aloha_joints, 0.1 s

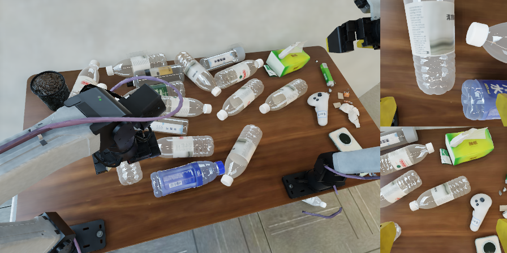R joints -12 77 97 -83 -6 -10, 274 -406 302, 47 1 -88, 0 -100 -1, 94. L joints -55 79 63 -69 -3 -62, 147 173 124, 9 -3 -100, 12 -99 4, 90. Camera -59 136 671, 42 -21 -88, -24 -96 12
[-0.955, 1.382, 1.103, -1.212, -0.058, -1.074, 0.95, -0.204, 1.337, 1.702, -1.453, -0.107, -0.181, 1.00]

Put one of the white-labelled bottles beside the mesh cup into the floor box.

[-0.950, 1.388, 1.066, -1.191, -0.072, -1.076, 0.95, -0.204, 1.337, 1.702, -1.453, -0.107, -0.181, 1.00]
